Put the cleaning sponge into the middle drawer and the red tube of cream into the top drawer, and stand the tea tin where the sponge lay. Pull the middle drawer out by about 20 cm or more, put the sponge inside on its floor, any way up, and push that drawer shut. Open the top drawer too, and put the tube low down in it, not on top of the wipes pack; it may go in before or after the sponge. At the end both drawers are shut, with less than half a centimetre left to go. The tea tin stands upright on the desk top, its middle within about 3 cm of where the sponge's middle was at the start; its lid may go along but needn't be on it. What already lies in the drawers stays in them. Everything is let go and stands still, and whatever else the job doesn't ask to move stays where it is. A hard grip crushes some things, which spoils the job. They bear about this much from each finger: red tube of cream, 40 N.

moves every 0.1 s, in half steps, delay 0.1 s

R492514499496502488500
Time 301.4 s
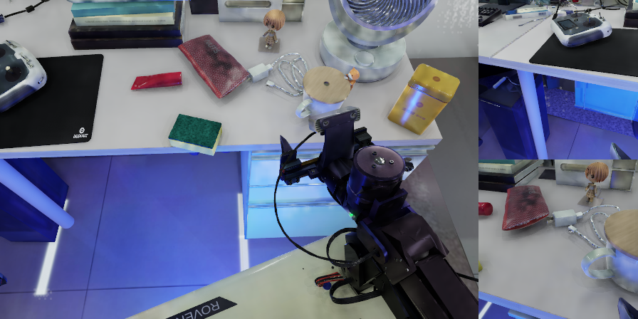C560 R532626339470526592595501531088 L390625284462519591592502538088

R486530497495502474500
R484544498494508457500
R481552499493510448500
R478554502496512442500
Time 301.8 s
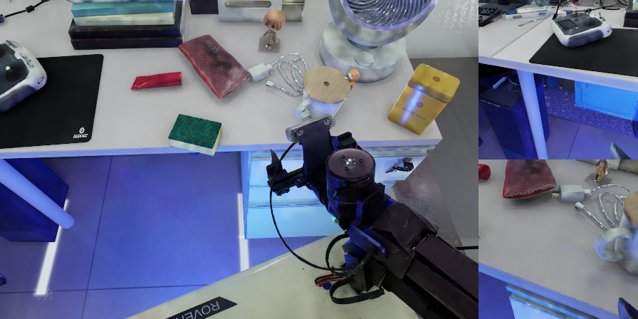C560 R528634337475539589593482534088 L390625284462519591592502538088

R475552503498512441500
R470548505498512441500
R468550504497514443500
R468556500496514442500
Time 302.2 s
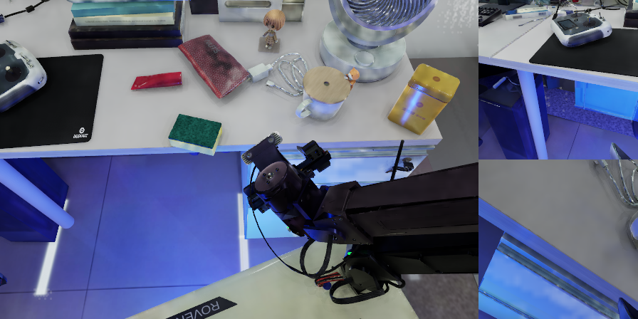C560 R523646336499552586577446534088 L390625284462519591592502538088

R474564496493512437500
R479566494492512434500
R483566493493510432500
R488556493493508437500
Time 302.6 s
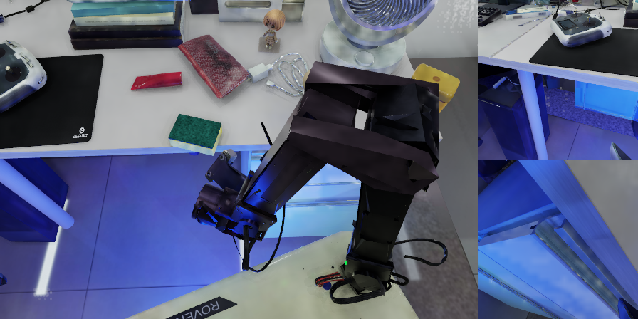C560 R513661335529553580547420536088 L390625284462519591592502538088

R492546493496506442500
R498530495497504454500
R502518496497502464500
R505502498500502478500
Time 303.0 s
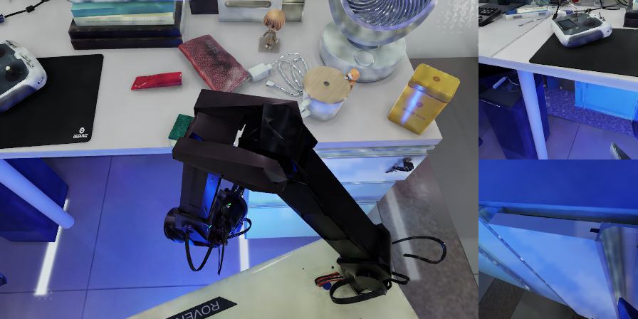C560 R510669334544547576526412539088 L390625284462519591592502538088

R507494499503500488500
R509490499503498493500
R508492501503498493500
R508492501502498494500
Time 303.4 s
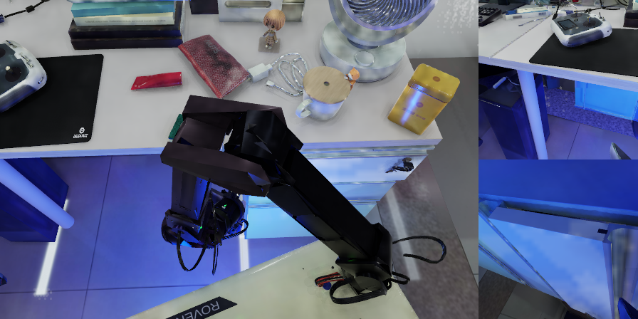C560 R509669334547545576522411540088 L390625284462519591592502538088

R506492500504498495500
R504492502
R501494503
hold
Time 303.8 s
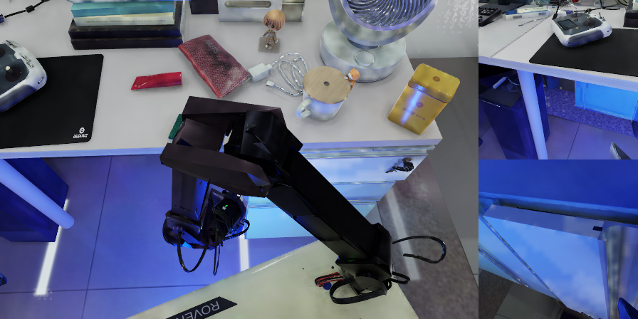C560 R510669334547544576520410539088 L390625284462519591592502538088

hold
hold
R502502516
R503506529
R499508539
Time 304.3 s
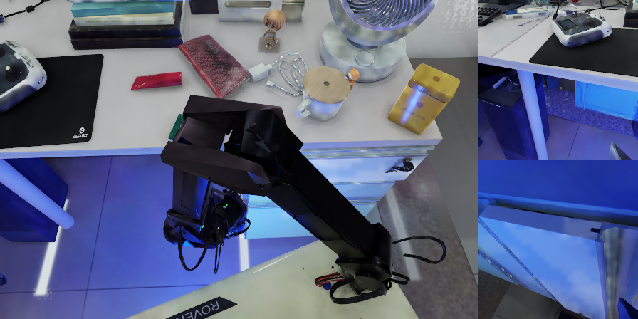C560 R511669335548543577520410538088 L390625284462519591592502538088

R499508540
R495508539
R493506538
R493514527
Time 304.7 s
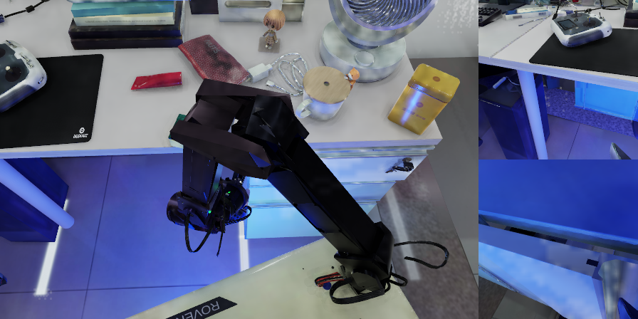C560 R512670342548543576520410538088 L390625284462519591592502538088

R493524517
R494534509
R497540503
R495532496497502503500
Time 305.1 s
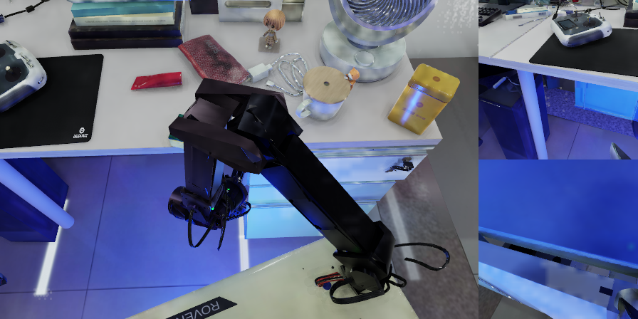C560 R511673346548539578517408536088 L390625284462519591592502538088

R495528487489504506500
R493528475485510511500
R493528469485512511500
R494528457485516511500
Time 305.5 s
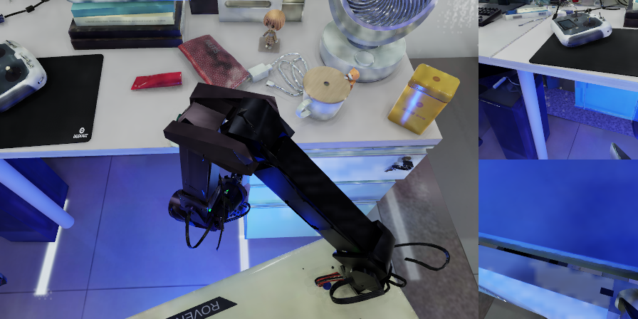C560 R511673346551536578516407533088 L390625284462519591592502538088

R493528449487520512500
R493528437487528512500
R493528426486532514500
R494528413488540514500
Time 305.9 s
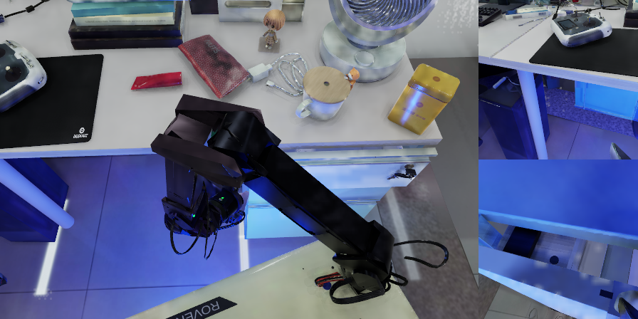C560 R511673338559537572518407532088 L390625284462519591592502538088

R495528407489546515500
R494528409491546518500
R494528413492544519500
R495528418493544517500
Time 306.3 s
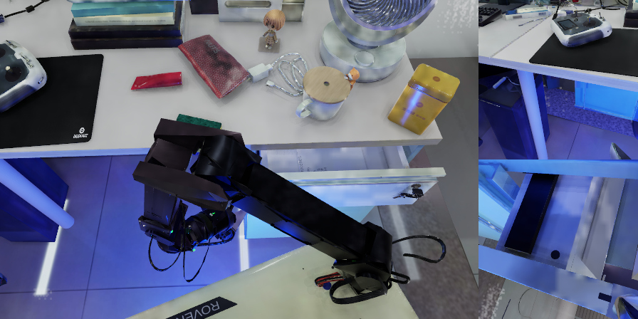C560 R510673326570538560525408529088 L390625284462519591592502538088

R495528418494544515500
R495528418496544516500
R495528416496544516500
R495528418496544516500
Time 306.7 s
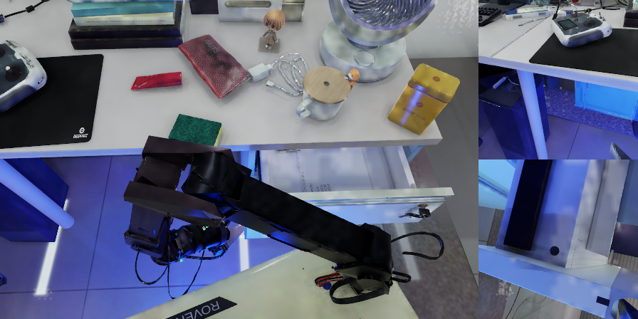C560 R510673313581540544533408522088 L390625284462519591592502538088

R495528418496544516500
R495528427496540516500
R494528435494536515500
R493528448495530513500
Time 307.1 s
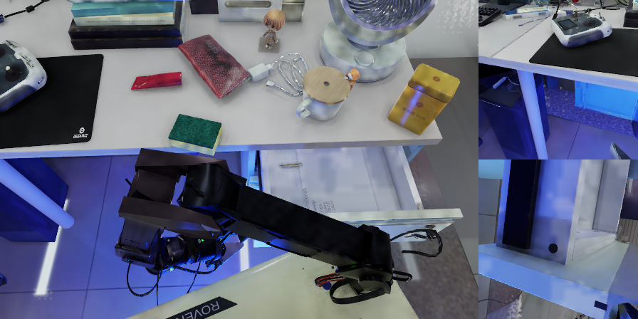C560 R510673304586541531538409516088 L390625284462519591592502538088

R493528458495524511500
R488518471497518512500
R480506479497514512500
R459504483497510512500
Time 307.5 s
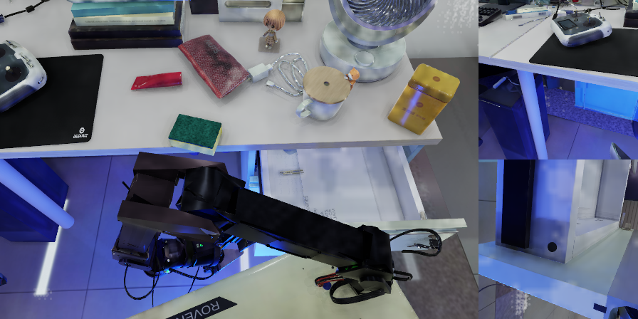C560 R510673300588542524540409513088 L390625284462519591592502538088

R440500488495508511500
R443490492497506507500
R458474496
R485448505492500503500
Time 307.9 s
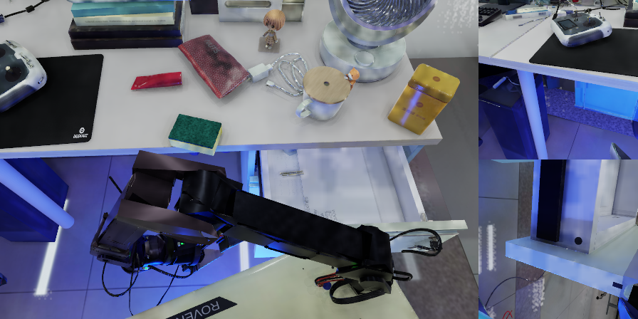C560 R499673299585549521547413512088 L390625284462519591592502538088

R506432511489496515500
R510414523488492530500
R505412530487488538500
R503420529488488534500
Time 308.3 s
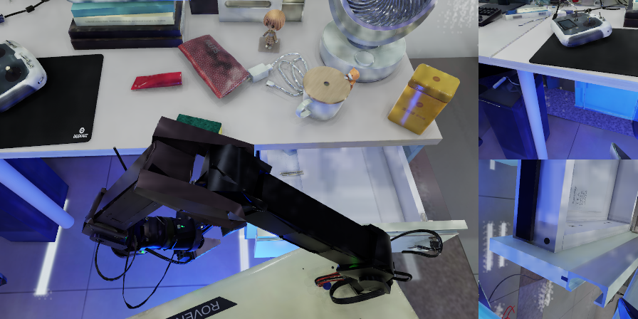C560 R500659303577560521557420518088 L390625284462519591592502538088

R503428525488490530500
R501460513491494518500
R498486504494496509500
R500504496
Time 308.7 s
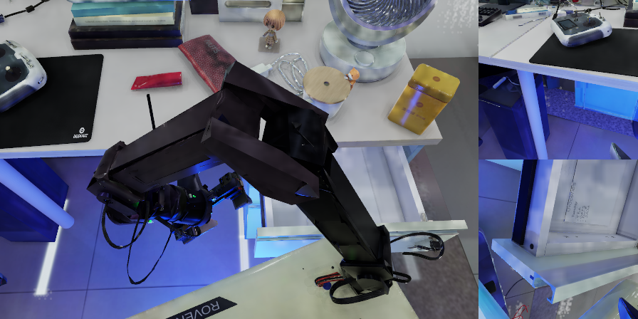C560 R501648308566572522568431525088 L390625284462519591592502538088

R497502497
R495500496
R497498497
R497498497
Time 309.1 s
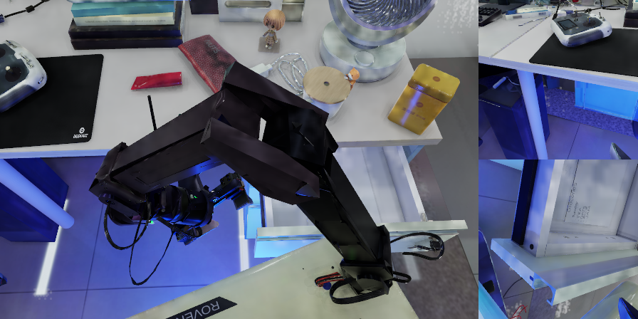C560 R501648308565572522568431526088 L390625284462519591592502538088

R497500497
R497500497
hold
hold
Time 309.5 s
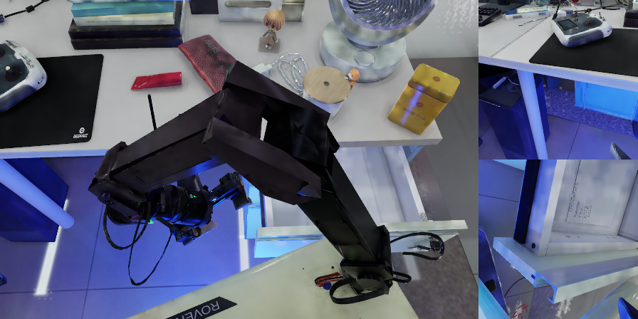C560 R501648307565573521568432526088 L390625284462519591592502538088

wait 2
R491478516497484501500
R482454534496466505500
R472432564495446511500
R467426586495434513500
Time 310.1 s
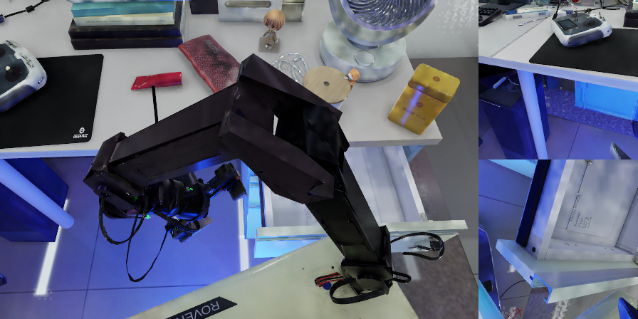C560 R498643311559576527567435537088 L390625284462519591592502538088

R459440611492430519467
R452454623490428520467
R447466636488428523480
R444474643489426526500
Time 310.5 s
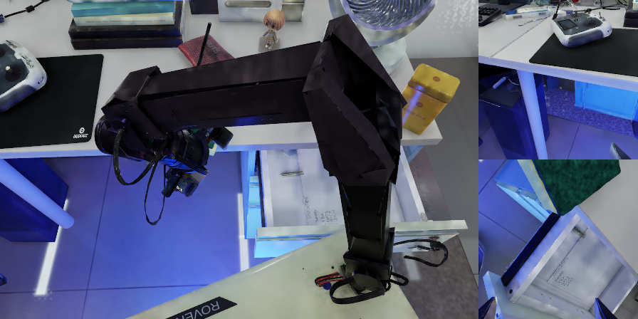C560 R492633332533585540554448566057 L390625284462519591592502538088

R439478644487426527500
R435480642486426529500
R436484640486426529500
R440486636486426529500
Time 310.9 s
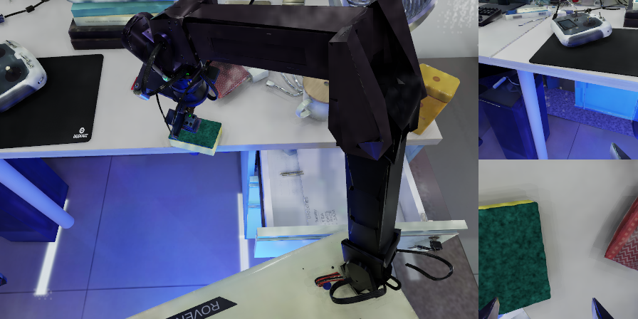C560 R480629365496593537524465591055 L390625284462519591592502538088

R444484626486432529500
R448486617487436527500
R459492585487446521500
R472496558489458515500
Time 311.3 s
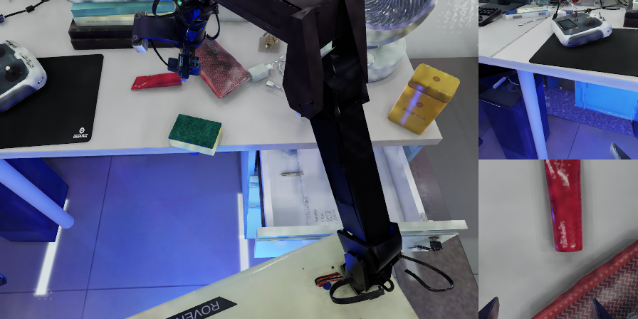C560 R472626388471592525498473596055 L390625284462519591592502538088

R482498523493474508500
R494502500496488505500
R496500494498496504500
R493494501
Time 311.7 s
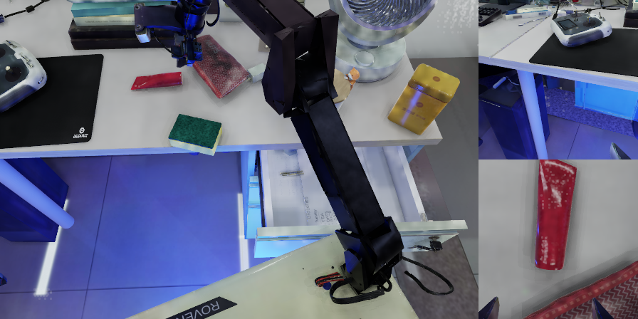C560 R469628393465593515485478596055 L390625284462519591592502538088

R491486505504498506500
R491488505502498505500
R494492504
hold
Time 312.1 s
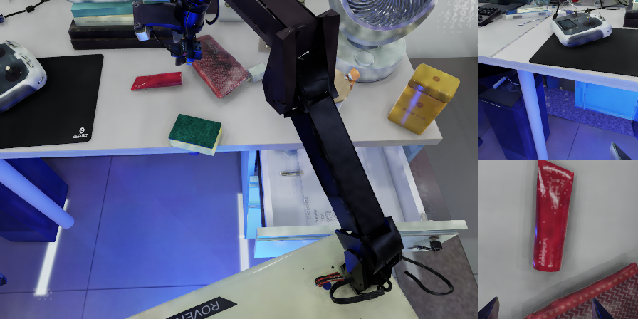C560 R468625393463591517485476596055 L390625284462519591592502538088

R501510498
R501508498
R500504500
hold
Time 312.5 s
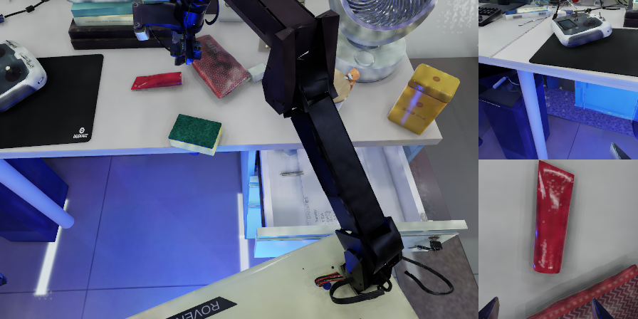C560 R468626393463592516485477596055 L390625284462519591592502538088

hold
hold
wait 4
R488528504497506501500
R477556508496512500500
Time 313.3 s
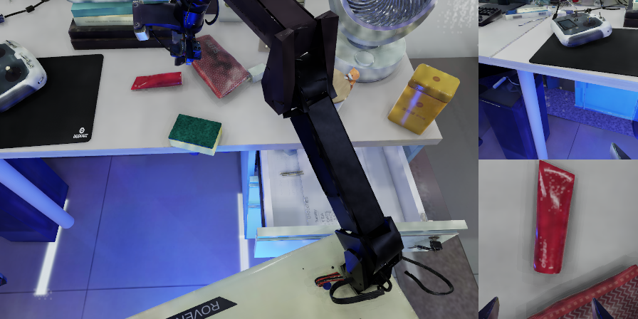C560 R468627393463592516485477596055 L390625284462519591592502538088

R468570511494516500500
R468570511496516500500
R473556513498512499500
R479544515502508501500
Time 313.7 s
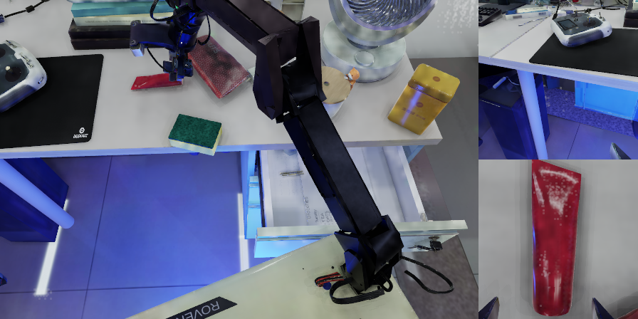C560 R463640394464592514492482598055 L390625284462519591592502538088

R482542512
R482540512
R486532507503502499492
R491518507503502499492
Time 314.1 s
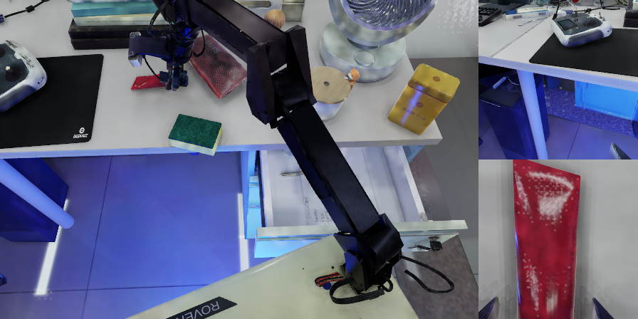C560 R460649395464592514494483598053 L390625284462519591592502538088

R493504508504502500491
R498502506503502499494
R498502504
hold
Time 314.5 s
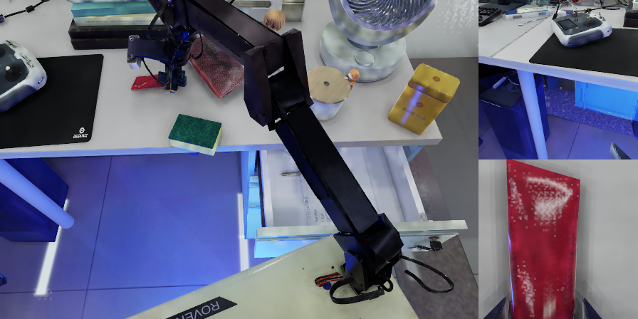C560 R459650396464592515494482598043 L390625284462519591592502538088

R502502501503502499492
R502502501503502499492
R500502504503500499484
R502502505501500498484
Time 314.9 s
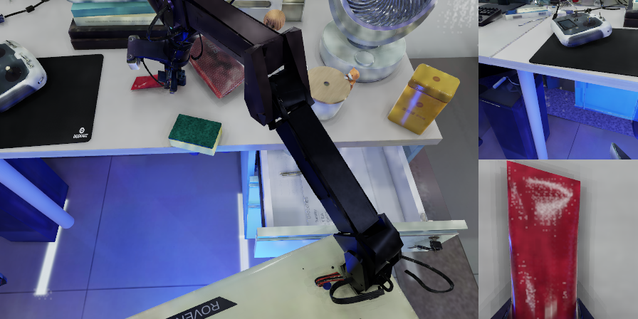C560 R459650396464592515494482598036 L390625284462519591592502538088

R504502502501500498484
R503502499501500498492
R503502499501500498492
R503502499499500497492
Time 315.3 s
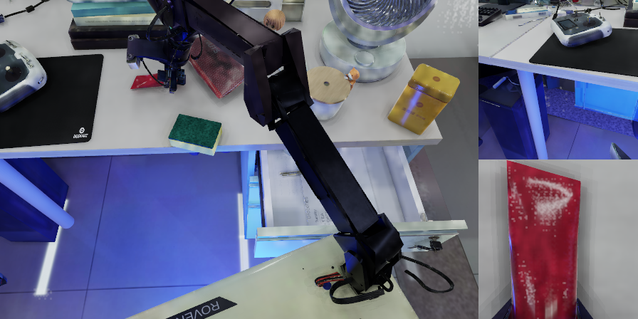C560 R459650396464592516495481598035 L390625284462519591592502538088

hold
hold
hold
hold
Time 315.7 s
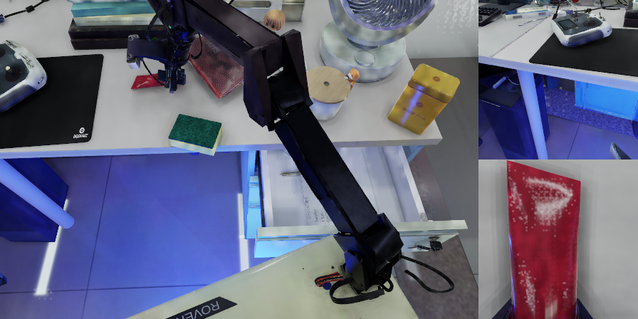C560 R459650396465592516495481598035 L390625284462519591592502538088

R505466493
R509432489
R518392477500506504490
R529376466500512506490
R561402445498534506490
